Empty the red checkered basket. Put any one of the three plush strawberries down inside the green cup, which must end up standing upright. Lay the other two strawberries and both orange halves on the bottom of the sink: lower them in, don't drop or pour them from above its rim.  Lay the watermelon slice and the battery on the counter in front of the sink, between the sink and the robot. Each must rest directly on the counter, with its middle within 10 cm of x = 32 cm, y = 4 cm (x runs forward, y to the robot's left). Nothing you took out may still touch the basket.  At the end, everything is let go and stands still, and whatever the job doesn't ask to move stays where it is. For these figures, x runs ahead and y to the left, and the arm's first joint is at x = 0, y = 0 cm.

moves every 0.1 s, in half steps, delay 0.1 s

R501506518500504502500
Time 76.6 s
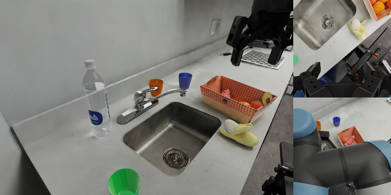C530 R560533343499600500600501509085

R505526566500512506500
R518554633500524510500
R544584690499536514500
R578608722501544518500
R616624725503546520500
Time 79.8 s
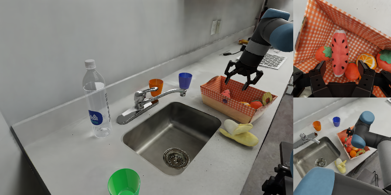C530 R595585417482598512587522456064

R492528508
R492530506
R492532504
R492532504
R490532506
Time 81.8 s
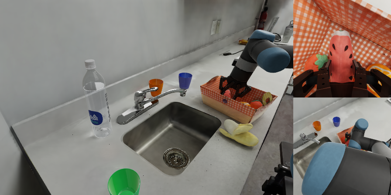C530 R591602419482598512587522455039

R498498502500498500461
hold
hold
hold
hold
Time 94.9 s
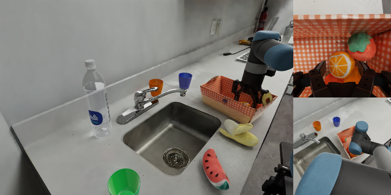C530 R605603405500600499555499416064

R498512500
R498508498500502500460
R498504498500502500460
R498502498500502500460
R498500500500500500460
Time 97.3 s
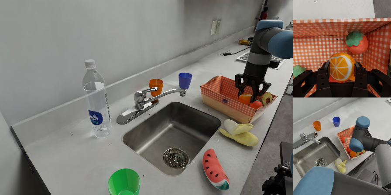C530 R605593405500600498554498416041

R500458504
R500460504
R500460504
R500460504
R500458502
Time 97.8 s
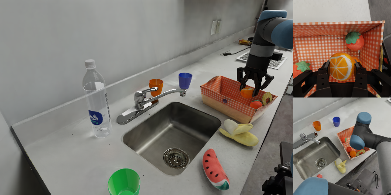C530 R605585405500600498554498416041

R500462504
R500464504
R500476504
R500484502
R500492502
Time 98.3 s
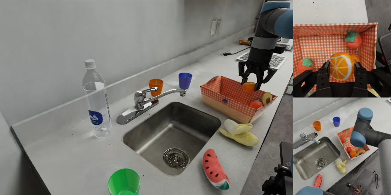C530 R605579405500600498554499416041

R500494502
R500496502
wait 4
R486498497
R450494490
R399490475
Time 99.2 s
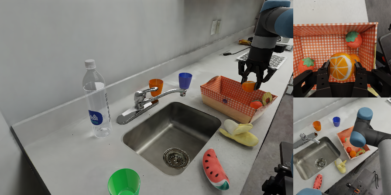C530 R604578405500600499554499416041

R352486455
R319482432500498500490
R304480407
R303480385
R318480370
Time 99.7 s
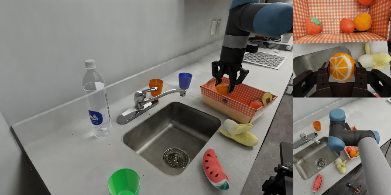C530 R567575391500600499555499416041

R340484365500498500490
R372486372
R405490392
R445494427
R478500465
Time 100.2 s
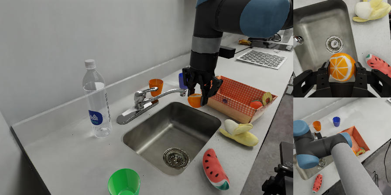C530 R536570365500600500556500417041

R496504490
R502504498
R502504498
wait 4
R492510504498496500490
R471530515500490502490
R443564527502482502490
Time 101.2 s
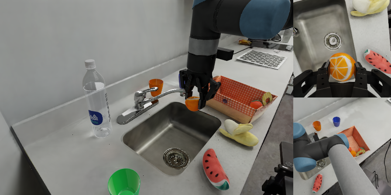C530 R534572362500600499557499418041

R414598536504474504490
R392628535504466502490
R381652529504460504490
R379670515504460504490
R388680499504460504490
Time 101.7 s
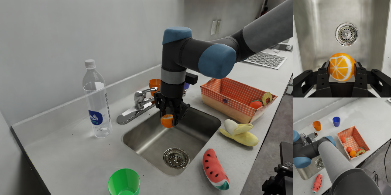C530 R516593368498600501572502431041

R403676484504462502490
R421658474504466502490
R443626473502474502490
R465582480502484502490
R482538489500492502490
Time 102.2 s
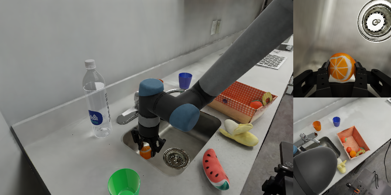C530 R495632365495600503589506454041

R494510498
hold
hold
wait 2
R498514500
R498524500
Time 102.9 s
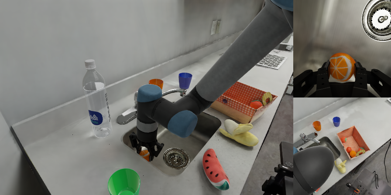C530 R494635364494600503590507456041

R498532500
R500530500
R500526500
R500520500
R500516500
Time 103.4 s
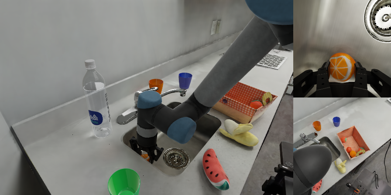C530 R494640364494600503590507456041

R498510502500500498525
R498504502500500500525
R498500502500500500525
R500502500500500500518
R500502500500500500505
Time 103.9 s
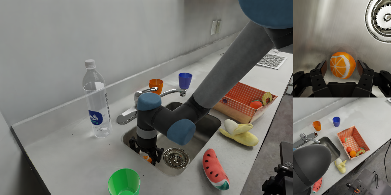C530 R493642364494600503590506456064

hold
hold
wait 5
R502488500
R502476498
R502464498
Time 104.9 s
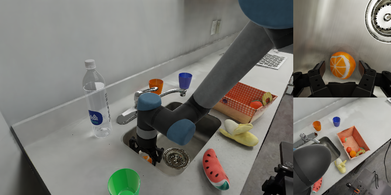C530 R494642364494600502590506456066

R500462500
R500460500
R500462500
R500474500
R500486502
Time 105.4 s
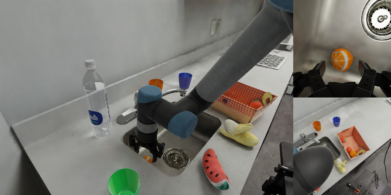C530 R494635364494600502590506456066

R500492502
R500492502
R500492502
R500494502
R500494502
hold
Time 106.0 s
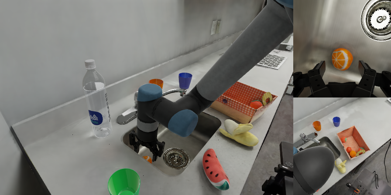C530 R494634364494600502590506456066

hold
hold
hold
R504488502
R520458511500504498500
R545414520500506498500
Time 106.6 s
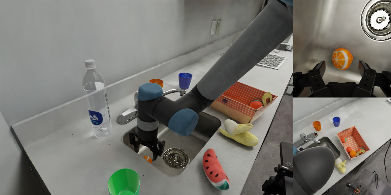C530 R495632364494600503590506456066

R571374525498510498500
R595348522498510498500
R612336511496512498500
R622336497496514498500
R625348482496514498500
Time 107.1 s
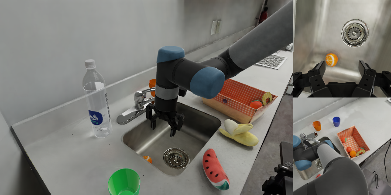C530 R513602368496600501586504449066

R619368469496512498500
R606396461498510498500
R582424464498508500500
R551456474
R523482489
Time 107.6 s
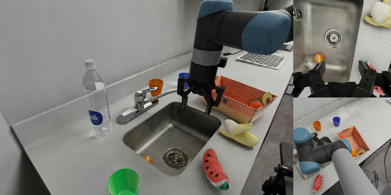C530 R536578362497600500581502442066

R504498496
hold
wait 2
R509504512496508498500
R540508548492530494500
R584512596484560489500
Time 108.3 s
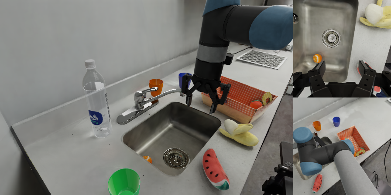C530 R540575362498600498579501439066

R630516634479586483500
R670520650473604481500
R700524643471612481500
R713524622471610481500
R704522593471598483500
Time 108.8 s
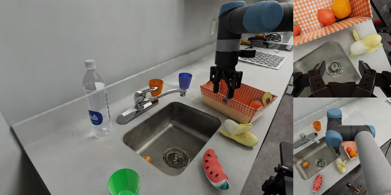C530 R574579390503598479519479404066

R671518564475578485500
R615512535484552491500
R551506514494524496500
R514504505498506500500
R500502502
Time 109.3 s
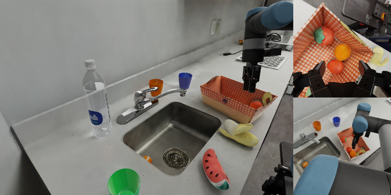C530 R602582401498594466473466410066

hold
hold
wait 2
R500512498500502500500
R500524492498504498500
R501534488496506498500
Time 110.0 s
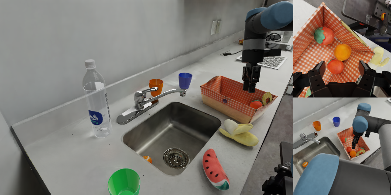C530 R602583401497594465472466410066

R501534488496506498500
R499534488496506500500
R499534486498506500500
R501534486496506500500
R501534486496506500500
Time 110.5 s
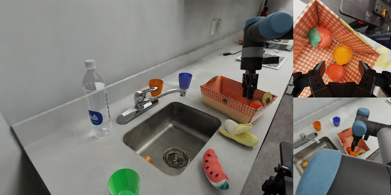C530 R602590399496593464468464412066

R501532486
R501534484500502502500
R501534484
R501534486502500504500
R499534486
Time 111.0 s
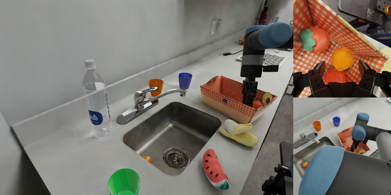C530 R602597396495593463467464413066

R499534486
R499524488
R500516492
R500510492
R500512492
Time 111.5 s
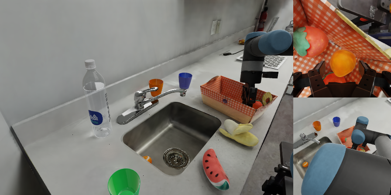C530 R602602394494593464467464413066

R500512492
R500510496500500502460
R500506496500500502460
R500504498500500502460
R500502496500500500460
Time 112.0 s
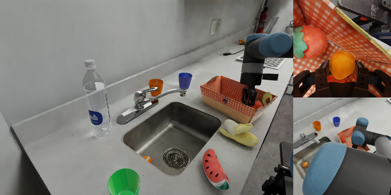C530 R601603393493593464467464413046

R500502498500500500460
R500502496500500500460
R500500500500500500460
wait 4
R502488504
R502478508498500498490
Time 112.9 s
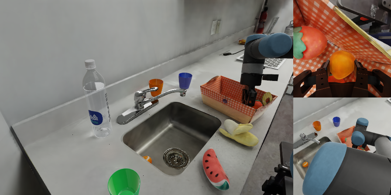C530 R601604393493593464467463413044

R501468512
R501468514498500496490
R501466514
R501466514
R501464514500500496490
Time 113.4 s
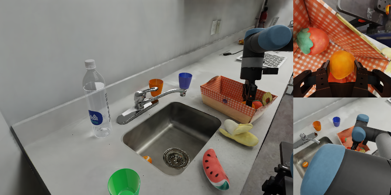C530 R602598395495592462466463414044

R501464514
R499464512
R500464510
R500464510500500498490
R500462510
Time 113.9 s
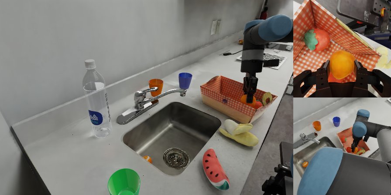C530 R602591398496592462466463414044

R500462510
R500464510500498498490
R500466508
R500464508
R500462506
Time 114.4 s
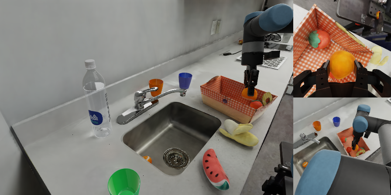C530 R602584399498592461466462414044

R500462508
R500474504
R500486504
R498494502
R498494502
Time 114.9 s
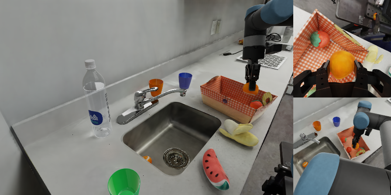C530 R602579400498592461466462414044

R500496500
R500496500
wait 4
R471494487508488502490
R400486450522458509490
R325478394539418518490
R289478344547392524490
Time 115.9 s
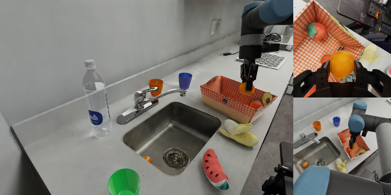C530 R592577395500595469481469407044

R311486331545392524490
R374494368531422517490
R443500433516462509490
R487502481504492502490
hold
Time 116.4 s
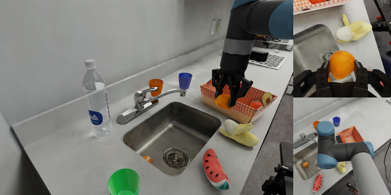C530 R562574368498600495540496409044

R500504498
R500504498
R500504498
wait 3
R492510502
R468532509500498500490
R433564513
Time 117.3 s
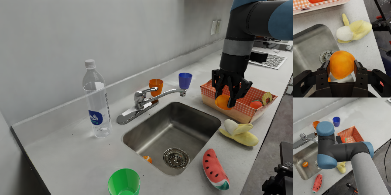C530 R561575369498600494540496408044

R397598509502496500490
R370624496
R353646477502494500490
R350662453502494502490
R357668430502494502490
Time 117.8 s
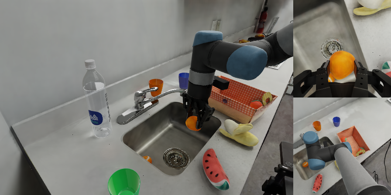C530 R535600367498600496543497410044

R376660412
R400642409500498500490
R427612421502498500490
R456572446
R481532475
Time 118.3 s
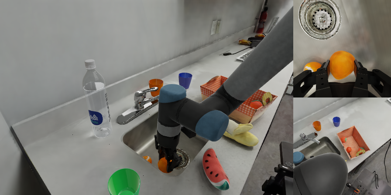C530 R512632350497600497545498411044

R496508496
hold
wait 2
R500512500
R500524500
R500532500
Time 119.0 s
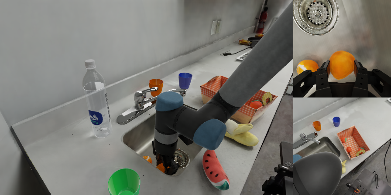C530 R510635348498600497545499411044

R500530500
R498524502
R498518502
R498514502
R500508500500498502515
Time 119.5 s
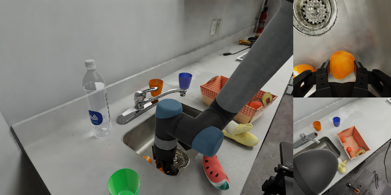C530 R510641348498600497545498411044

R500504500500498502515
R500500500500500500515
R500500502500502500509
hold
hold
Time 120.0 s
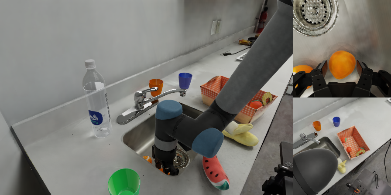C530 R510642348497600497546499411059

hold
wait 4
R500488498
R500476500
R500466500
R500464502
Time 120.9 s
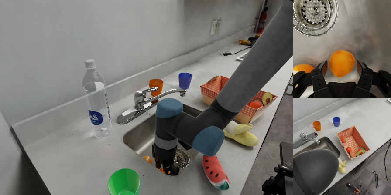C530 R510640348497600497546498411059

R500462502
R500462504
R500474504
R498486504
R498494502
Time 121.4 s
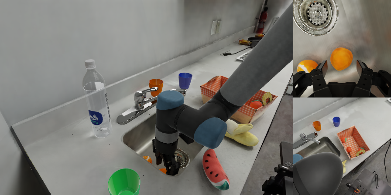C530 R511634348497600496545498411059

R498494502
R498494502
R498494502
R498496502
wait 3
R507486512
R532450541
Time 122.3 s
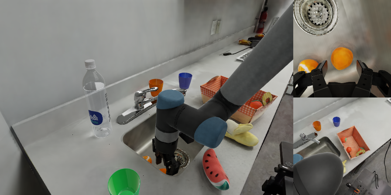C530 R510633348497600497546499411059

R571402575
R614362597
R648340599
R669334582
R674344552
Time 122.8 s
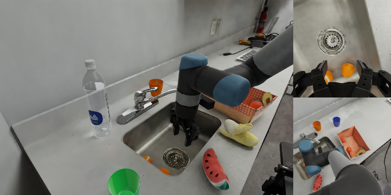C530 R532607365497600497546499411059

R661368523
R630400504
R582440496
R536474496
R510496496
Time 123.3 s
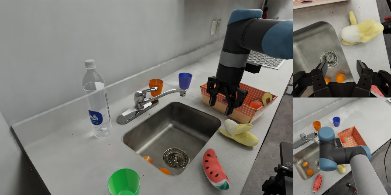C530 R561583370497600497546499411059

hold
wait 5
R513502521
R551500574502506498500
R604498635502510496500
R649498669504516494500
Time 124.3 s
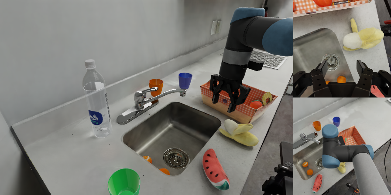C530 R567582377497600498544499410059

R659500655502514496500
R623502608502510496500
R562502551
R515500515
hold
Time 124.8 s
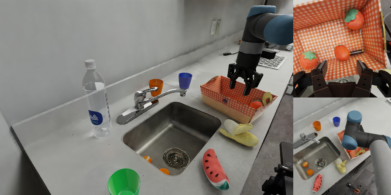C530 R592582402500600499537499407059

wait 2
R500512502
R500524502
R498534500
R498534500
R498536498
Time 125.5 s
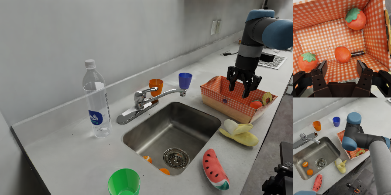C530 R592586402500600500537499407059

R498536498
R498536498
R498536498
R498536498
R498536498
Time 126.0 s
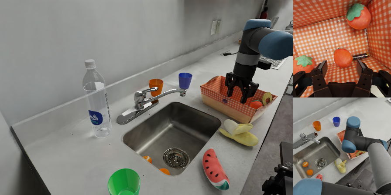C530 R592593402500600500537500407059

R498536498
R498536496
R498528496
R498520496
R498516498
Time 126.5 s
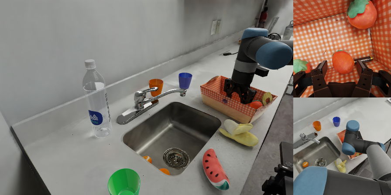C530 R592600402500600500537500407059

R498516498
R498510498500500502460
R498506498500500502460
R500504498500500500460
R500502498500500500460
